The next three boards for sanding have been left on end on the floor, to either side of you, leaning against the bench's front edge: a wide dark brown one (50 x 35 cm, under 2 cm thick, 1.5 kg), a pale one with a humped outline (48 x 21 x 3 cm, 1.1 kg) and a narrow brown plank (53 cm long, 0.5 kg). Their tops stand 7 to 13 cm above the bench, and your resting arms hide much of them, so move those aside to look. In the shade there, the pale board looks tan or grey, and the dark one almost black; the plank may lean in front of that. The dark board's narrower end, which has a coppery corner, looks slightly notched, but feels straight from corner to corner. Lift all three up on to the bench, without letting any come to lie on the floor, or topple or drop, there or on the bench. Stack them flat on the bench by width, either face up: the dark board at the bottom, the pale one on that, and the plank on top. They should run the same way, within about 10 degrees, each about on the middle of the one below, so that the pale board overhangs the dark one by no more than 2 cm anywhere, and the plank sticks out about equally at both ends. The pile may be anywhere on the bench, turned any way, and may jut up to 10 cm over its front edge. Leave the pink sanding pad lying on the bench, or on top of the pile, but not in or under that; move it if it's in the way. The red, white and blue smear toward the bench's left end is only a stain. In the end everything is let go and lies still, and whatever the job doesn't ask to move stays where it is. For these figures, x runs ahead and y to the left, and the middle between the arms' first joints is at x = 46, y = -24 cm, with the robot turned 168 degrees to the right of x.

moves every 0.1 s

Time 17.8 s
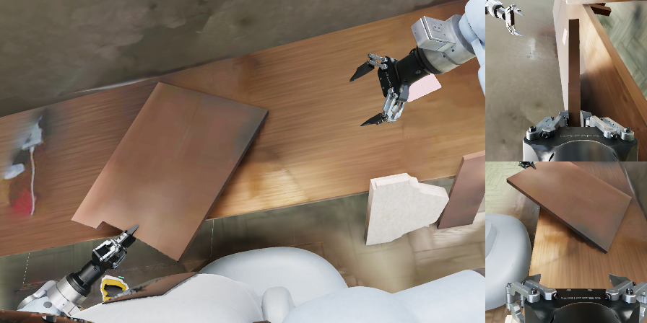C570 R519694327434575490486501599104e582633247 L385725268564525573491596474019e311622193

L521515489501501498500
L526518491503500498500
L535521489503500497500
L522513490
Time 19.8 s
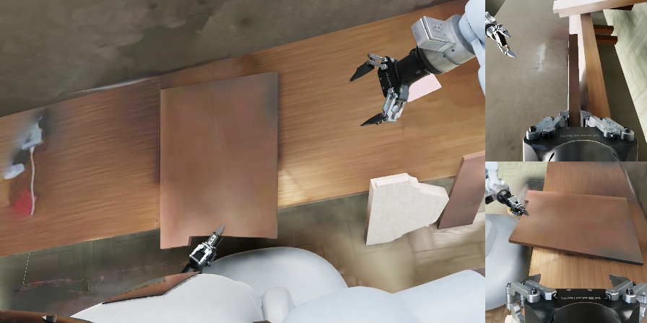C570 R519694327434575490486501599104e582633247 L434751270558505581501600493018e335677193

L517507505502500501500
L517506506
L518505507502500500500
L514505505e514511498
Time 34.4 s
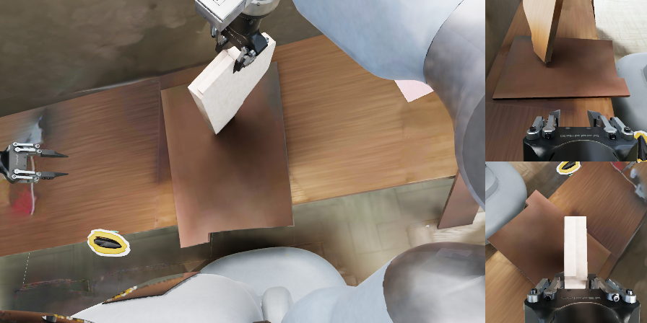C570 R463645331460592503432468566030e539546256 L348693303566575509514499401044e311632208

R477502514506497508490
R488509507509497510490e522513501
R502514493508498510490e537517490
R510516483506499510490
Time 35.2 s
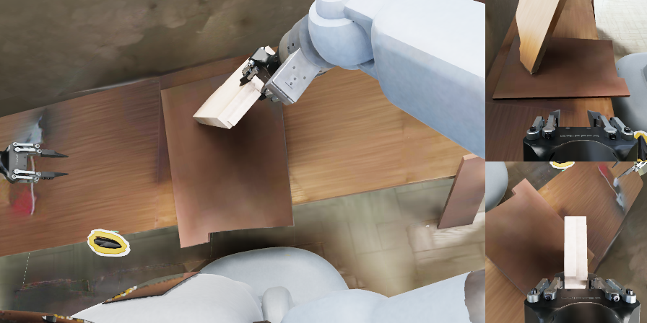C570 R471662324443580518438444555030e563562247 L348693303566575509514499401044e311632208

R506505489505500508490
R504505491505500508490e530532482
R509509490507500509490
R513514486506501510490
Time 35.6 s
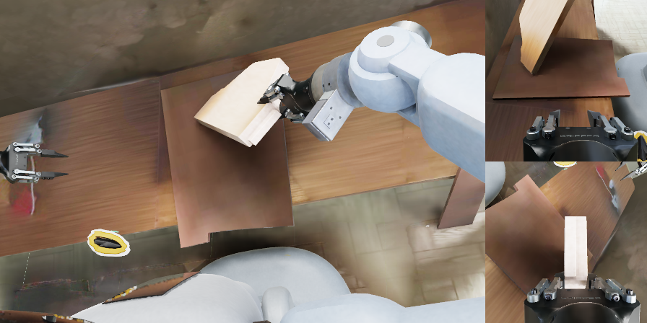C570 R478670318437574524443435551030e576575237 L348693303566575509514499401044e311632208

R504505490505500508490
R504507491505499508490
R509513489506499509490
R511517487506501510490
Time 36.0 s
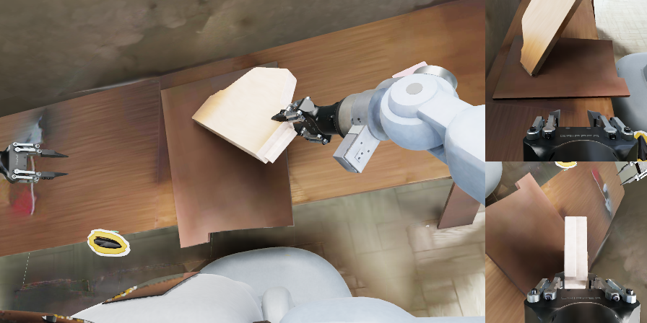C570 R482677314431568527448428546030e581584229 L348693303566575509514499401044e311632208

R506509492504501507490
R506510492504500506490
R510517490506499507490
R511520489505500509490
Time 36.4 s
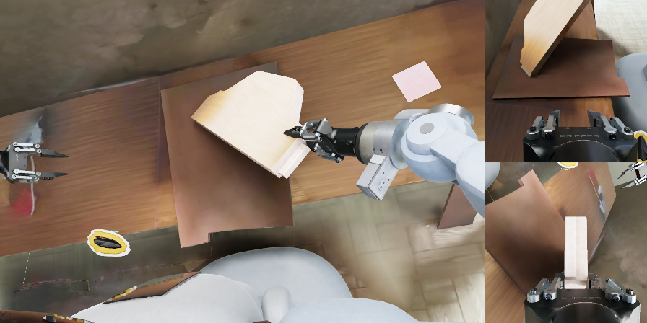C570 R487685309427560532453421540030e582584226 L348693303566575509514499401044e311632208

R507513493503501507490
R505510495503501506490
R505511496504500505490
R504510497503501505490
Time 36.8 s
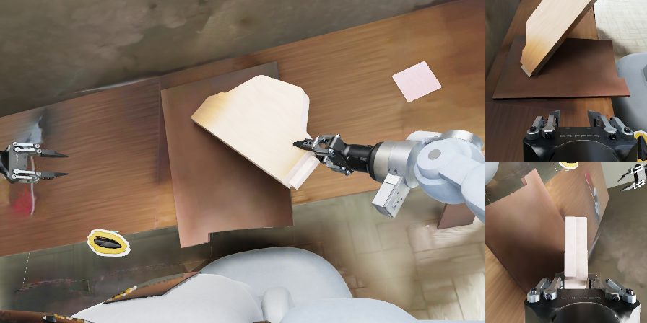C570 R490693305422552535459416536030e583587227 L348693303566575509514499401044e311632208

R503507498502501504490
R502505499502500504490
R502504500502500503490
R501502500502500503490
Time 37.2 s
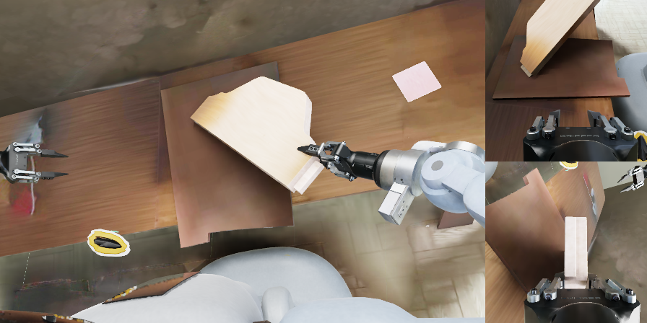C570 R492697304421549536462414534030e584589228 L348693303566575509514499401044e311632208

R500501500
R500501501
R500501500501501502490
R500501500501501503490
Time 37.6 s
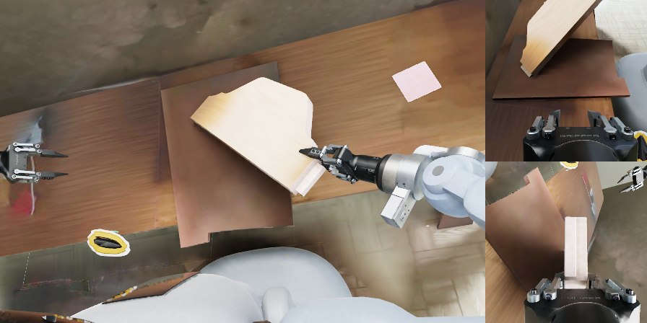C570 R493699303420548537463413533030e584591228 L348693303566575509514499401044e311632208

R500500501
R499498502
R498497502
R498497502
R498497502
R498497502
R499497501
R499497501
R499497501
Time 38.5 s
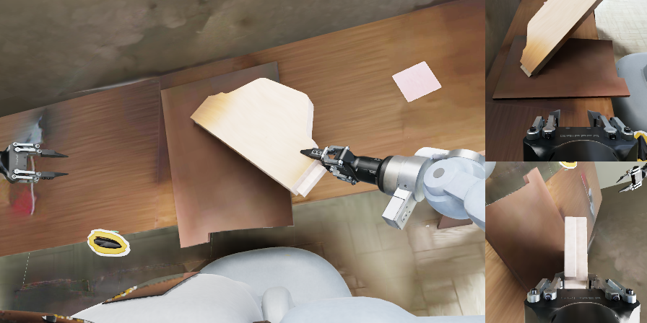C570 R493700303420547537464413533030e584593229 L348693303566575509514499401044e311632208

R498509493503500504507
R498522484504500507500
R499531478503500508500
R502521486501500503507
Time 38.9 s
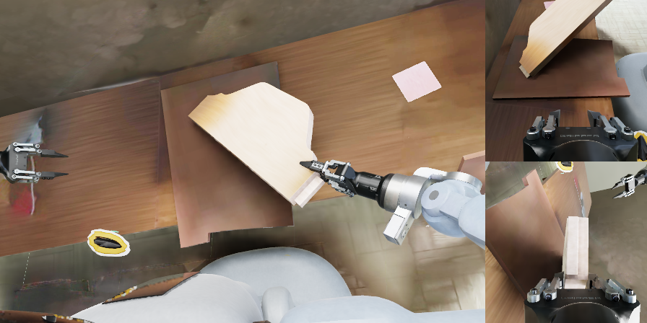C570 R492706298416537540473408527032e586602231 L348693303566575509514499401044e311632208

R498520485500500503500
R494524480502499505500
R492531473501499506500
R497521484
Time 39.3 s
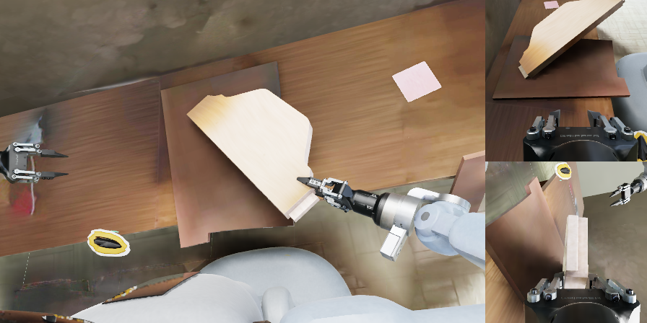C570 R489713292413529540479405524032e587611232 L348693303566575509514499401044e311632208

R494519483501500502500
R489522479503500503500
R484527472501499505500
R491518483
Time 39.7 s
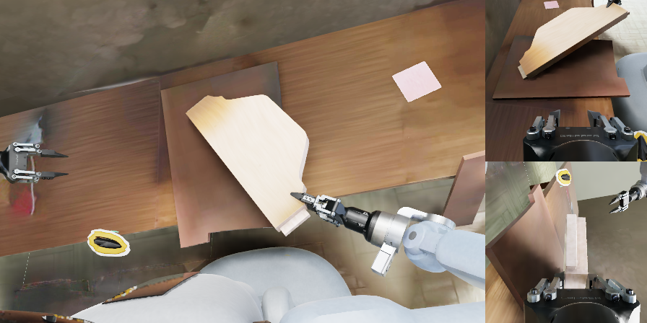C570 R484721285412522541485403521032e587622232 L348693303566575509514499401044e311632208

R490518484501500502500
R484520480503500502500
R478523473501499504500
R488516483
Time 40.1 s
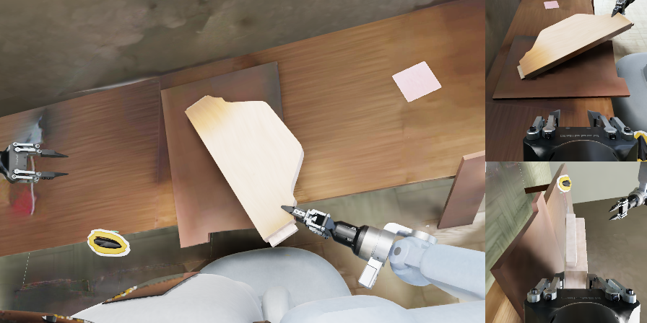C570 R477728278411516542490402517031e585636230 L348693303566575509514499401044e311632208

R487516484501500501500
R480518481503500501500
R473520475502500503500
R485514484
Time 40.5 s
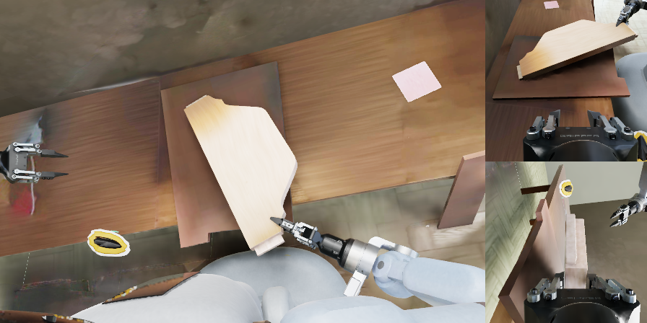C570 R469733272411511543494401514031e582647228 L348693303566575509514499401044e311632208

R484514485501499501500
R477517482502499501500
R470518479502500502500
R483514486
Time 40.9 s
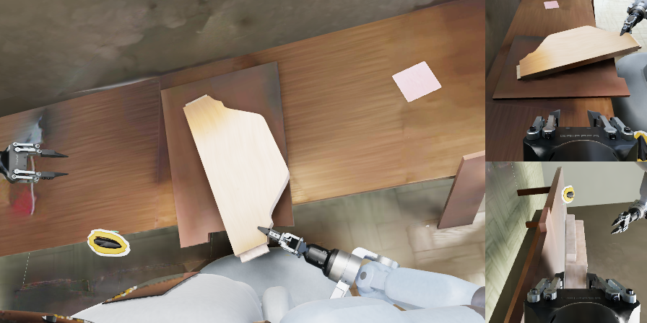C570 R459738268410507544497401510031e578657225 L348693303566575509514499401044e311632208

R483514487501500500500e489521488
R476517485503500501500e484528486
R471517483503500502500
R482513488
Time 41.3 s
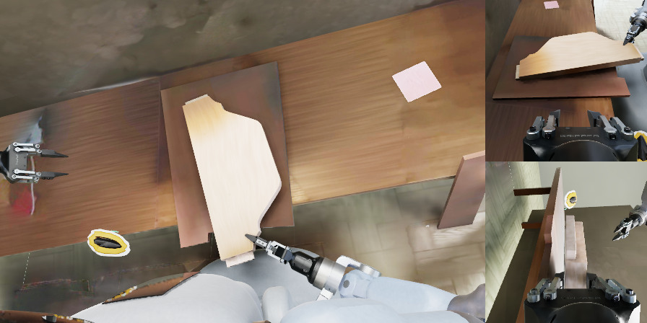C570 R450743264411503545499400506031e572667221 L348693303566575509514499401044e311632208

R485512490501500499500
R484511490
R483510490501500500500
R487509491
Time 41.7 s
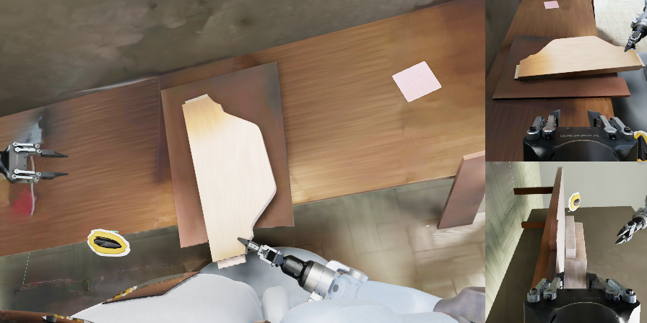C570 R445747262411502546500400504031e568672220 L348693303566575509514499401044e311632208

R489507492
R491506493501500500500
R492505493
R493504493
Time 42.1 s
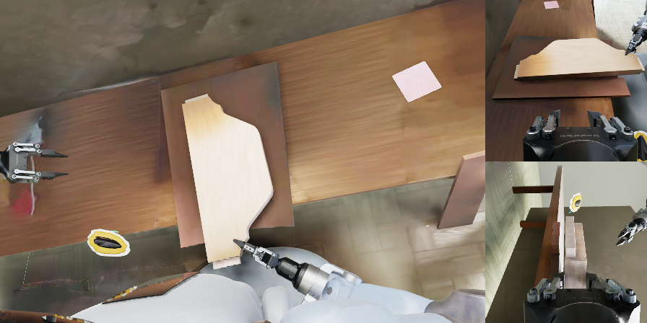C570 R442748262412501547500400502031e565675219 L348693303566575509514499401044e311632208

R494504493
R493504493
R493505493
R494504493
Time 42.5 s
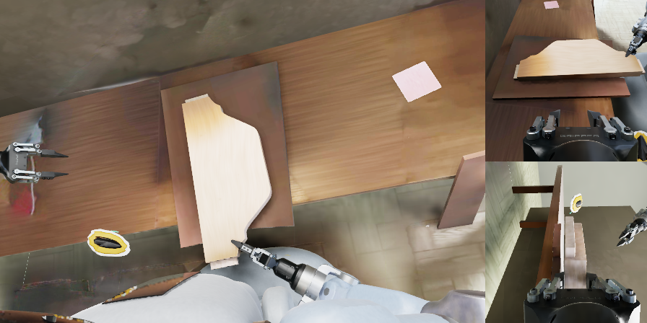C570 R440749261412501547501400502031e564677218 L348693303566575509514499401044e311632208

R496503493
R497503494
R497503494
R497502494
